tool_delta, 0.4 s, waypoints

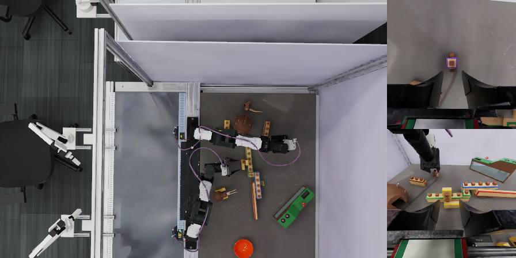R 210 1904 -173, 100 1 8, 8 1 -100, 51. L 471 1953 -45, 70 71 7, 11 0 -99, 48. Camera 2009, -3 100 2, 100 3 0

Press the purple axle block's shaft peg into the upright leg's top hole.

R490495519502500499501 L498500502500499501501
